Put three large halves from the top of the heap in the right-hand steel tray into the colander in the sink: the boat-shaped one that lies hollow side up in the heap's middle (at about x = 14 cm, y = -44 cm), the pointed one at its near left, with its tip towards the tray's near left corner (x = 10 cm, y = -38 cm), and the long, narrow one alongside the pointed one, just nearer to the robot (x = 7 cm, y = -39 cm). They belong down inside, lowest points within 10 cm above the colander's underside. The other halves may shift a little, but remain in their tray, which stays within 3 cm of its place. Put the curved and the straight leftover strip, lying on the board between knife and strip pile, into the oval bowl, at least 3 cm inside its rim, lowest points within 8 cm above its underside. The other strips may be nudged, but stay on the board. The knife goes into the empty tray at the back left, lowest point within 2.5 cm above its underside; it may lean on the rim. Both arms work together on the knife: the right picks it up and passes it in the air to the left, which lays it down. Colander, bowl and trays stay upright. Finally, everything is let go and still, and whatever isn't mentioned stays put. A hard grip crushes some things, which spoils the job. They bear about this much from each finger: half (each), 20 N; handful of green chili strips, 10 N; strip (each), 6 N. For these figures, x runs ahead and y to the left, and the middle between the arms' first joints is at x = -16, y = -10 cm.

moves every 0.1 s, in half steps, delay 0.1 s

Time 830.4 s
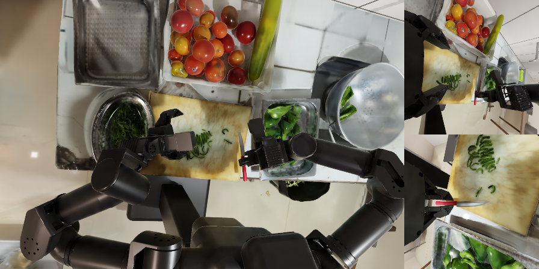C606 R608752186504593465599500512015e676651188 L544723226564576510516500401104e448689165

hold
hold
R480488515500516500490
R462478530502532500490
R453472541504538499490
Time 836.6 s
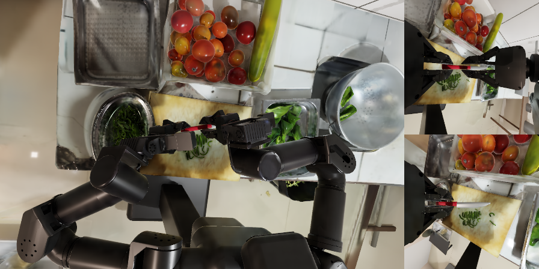C606 R558721228473596495516499401029e639672203 L545722225565576508514499401016e447686165

R500500500500500500540 L495504507
R500500500500500500540 L495502507
R500500500500500500540 L497502505
R500500500500500500528
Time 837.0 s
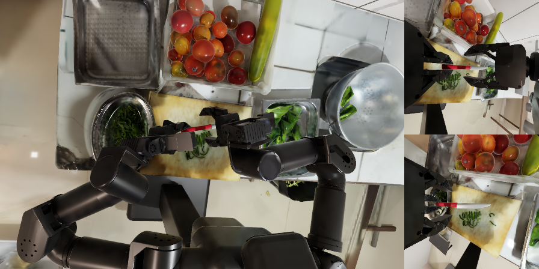C606 R558721228473596495516500401081e639672203 L545723225565576508514499401016e447686165

R500500500500500500515
R500500500500500500506
hold
hold
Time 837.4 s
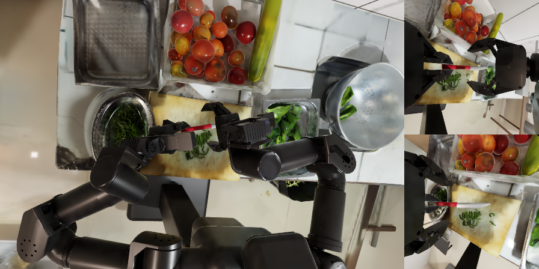C606 R558721228473596495516500401103e640672203 L545723225565576509514499401016e447686165

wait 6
R508500503502500500500e508498499
R535504515507500495500e526490496
R571508530512498486500e549478493
R607508543517496479500e571466488
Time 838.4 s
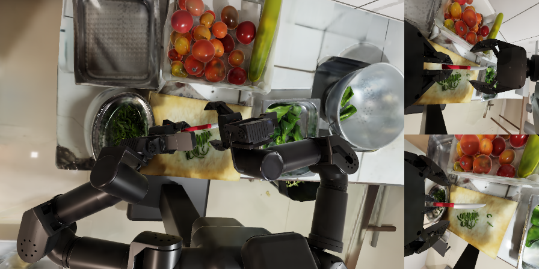C606 R564722231477597499517503402103e646669202 L545723225565576509514499401016e447686165

R638504549521496475500e592456477
R664500547520496473500e608448462
R683494536518494471500e616442447
R693488521516496469500e617440430
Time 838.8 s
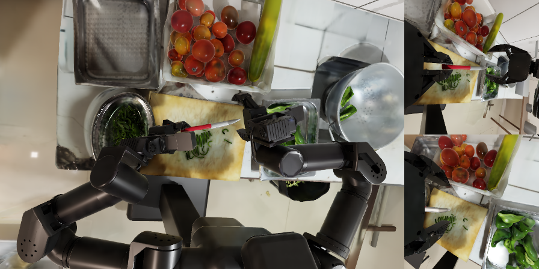C606 R595723239495599512523513404103e664661194 L545723225565576509514499401016e447686165

R692484502514498470500e613442415
R683484481508498475500e605448400
R668486463505498479500e597456387
R646486450504500485500e584466381
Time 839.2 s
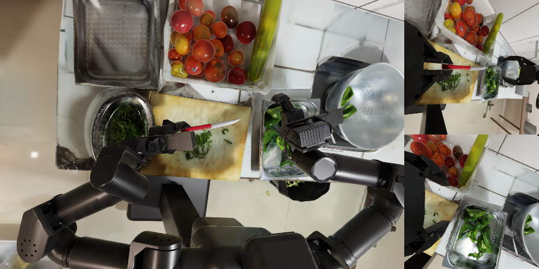C606 R632720237513597518529514405103e685651176 L545723225565576509514499401016e447686165

R620490438501500490500e567478379
R594494436e552490385
R568498440e537500396
R545500449502498500500e526504413
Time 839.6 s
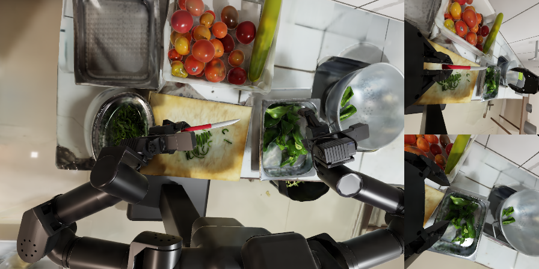C606 R650719226517597518530513405103e696648157 L545723225565576509514499401016e447686165

R527500462500498502500e517506435
R513498476e508504460
R505498491e504502483
hold
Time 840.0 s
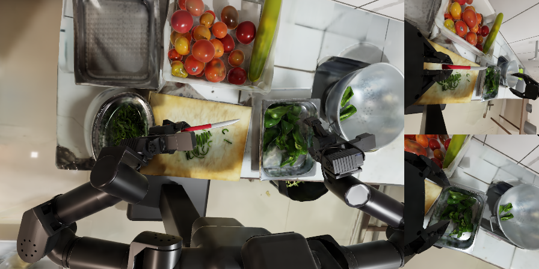C606 R655720219516597519530513406103e699649145 L545723225565576509514499401016e447686165

hold
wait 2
L500500502e500498502
L497502505500496500490e498496498
L491506509500494500490e495492491
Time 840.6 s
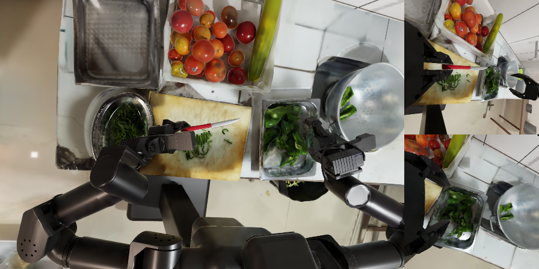C606 R655720219516597519530513406103e699649145 L545723226565576509515500401016e447686165

L482510515502490500490e489486483
L477514522502488500490e487480478
L471518524502484500490e484476476
L468518529502482500490e482470474
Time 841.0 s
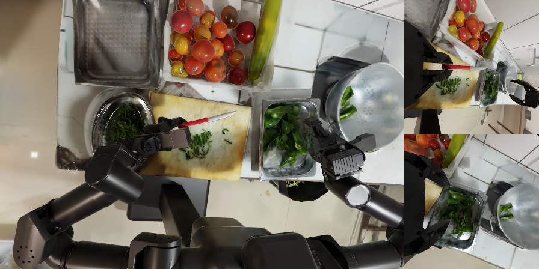C606 R655719219516597519530513406103e699649145 L542724230565575516522502403016e445684162

L462518532502480498490e482466474
L459518538504478499490e482460474
L455518541504476499490e483456478
L454514545504474499490e484452484
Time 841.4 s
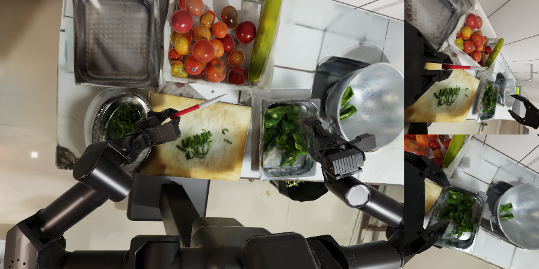C606 R655719219516597519530513406103e699649145 L534725240562571532539506408016e442676157

L453512549506472499490e486450490
L453510553506472499490e487450496
L453510555506470497490e490452503
L454504561506468497490e494454511
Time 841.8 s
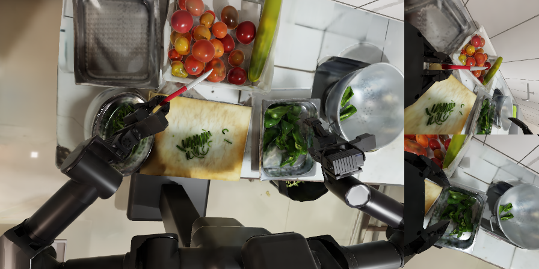C606 R655719219516597519530513406103e699649145 L526725252557567547556511418016e439668156

L456506561505466495490e497458519
L461504562507466495490e498462525
L460510558503466495490e500468530
L462512556501466494490e503476534
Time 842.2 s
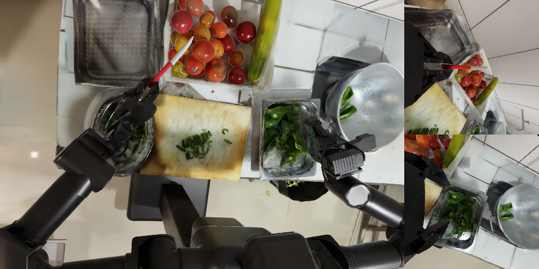C606 R655719219516597519530513406103e699649145 L516722268543560567578513439016e439660160

L460512556503464493490e505484536
L459518550501462494490e507492535
L460526542499462492490e507498535
L461528538497464490490e509504533
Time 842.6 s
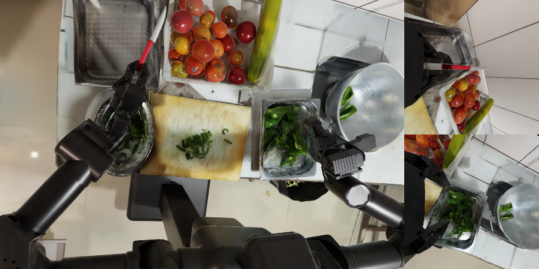C606 R655719219516597519530513406103e699649145 L507723279527556578591510461016e439657165

L458532530495464491490e509508531
L459532524495466493490e508512527
L462534516495468495490e507514523
L465534509495472495490e507516519
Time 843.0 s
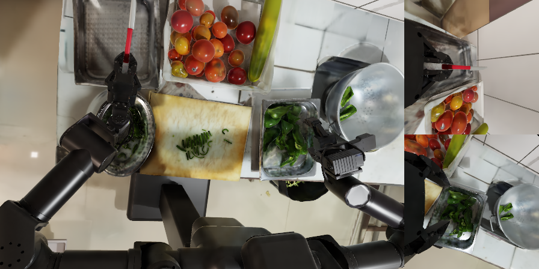C606 R655719219516597519530513406103e699649145 L497728286509557582599504486016e441658171

L470534502493476495490e506518513
L473534498493480495490e505516509
L483530494493486497490e503514506
L491524493496492499490e503510504
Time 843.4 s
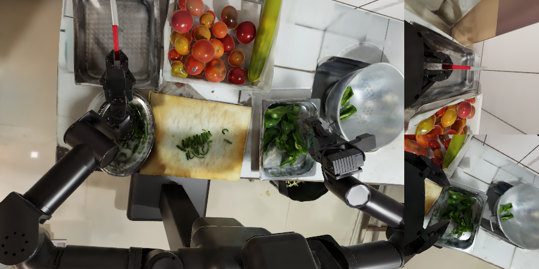C606 R655719219516597519530513406103e699649145 L490732287497559581600500503016e442660173

L499514496e502506502
L502508498
L504502499
L504500499
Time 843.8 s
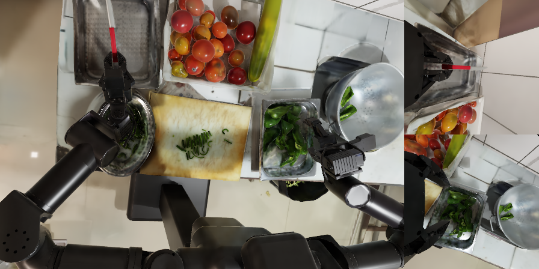C606 R655719219516597519530513406103e699649145 L489734287495560580600500506016e442661174

L504500499
L504500499
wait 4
L502512502496500501490
L504524501492500499490
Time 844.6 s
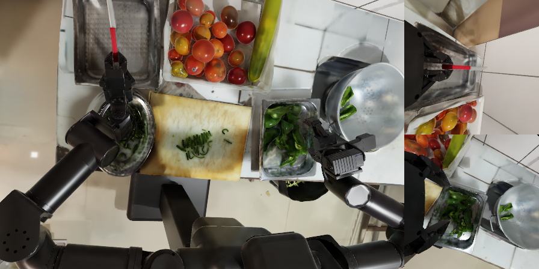C606 R655719219516597519530513406103e699649145 L490735287496560580600500506016e442662174

L505530503490500499490
L503528506490500499490
L505528505490500499490
L505526505492500499490
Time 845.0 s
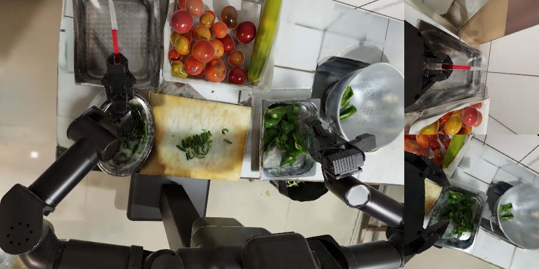C606 R655719219516597519530513406103e699649145 L490742287495567574600501506016e444664177

L505520505494500499490
L505522503492500499490
L505526503490500499490
L505528505492500497490
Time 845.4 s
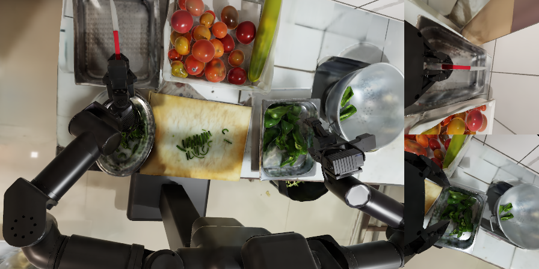C606 R655719219516597519530513406103e699649145 L491747287496571570600501505016e445666180

L505526505492498497490
L504530501490498499490
L505530503490500499490
L503524504492500499490
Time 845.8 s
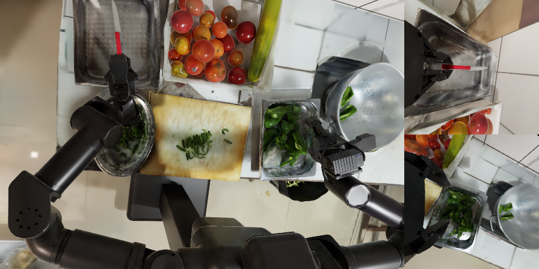C606 R655719219516597519530513406103e699649145 L492753288496576565600500506016e447668183

L502524502492500499490
L504526501492500499490
L504528501492500499490
L504526501492500499490
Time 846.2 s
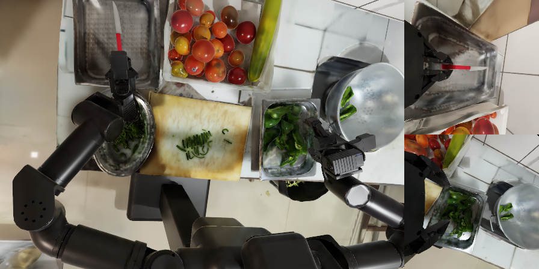C606 R655719219516597519530513406103e699649145 L493757288496579561600500506016e449669186

L504522501494500499490
L505520503494500499490
L502514502
L500512502
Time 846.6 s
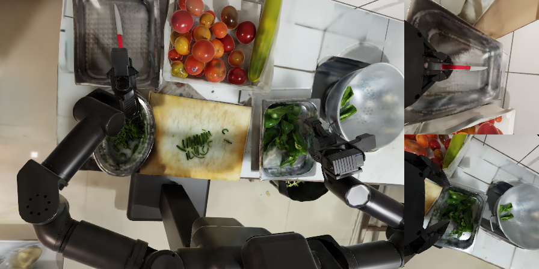C606 R655719219516597519530513406103e699649145 L493761288497581558600500506016e451671188

L500514500
L500518498
L499514496
L498508498498500500540
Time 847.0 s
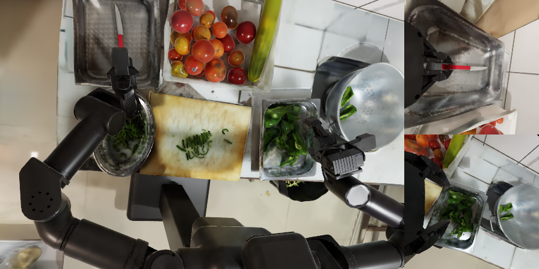C606 R655719219516597519530513406103e699649145 L494763288497581558600500506016e452672189

L498506500498500500540
L500504500498500500539
L500502500500500500521
L500490498500500500508
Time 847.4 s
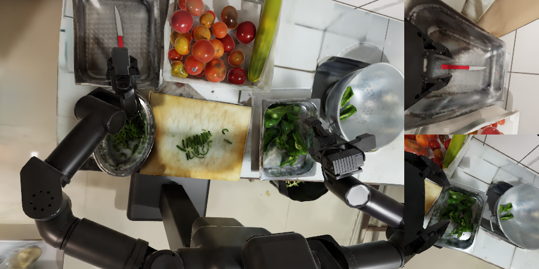C606 R655719219516597519530513406103e699649145 L494764289497582558600500506057e452672189

L500480498
L496472501500500500494
L494468503502498500494
L494478503500498500495
